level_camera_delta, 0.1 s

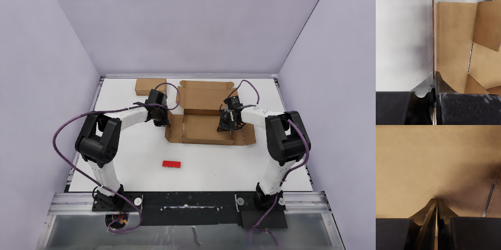R 176 834 473, -25 90 35, 96 28 -5, 0. L -97 811 486, 31 86 41, 94 -33 -3, 2. Camera 853, 1 86 51, 100 -1 0

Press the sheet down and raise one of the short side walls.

R501506497499500499500 L504488498500499516498
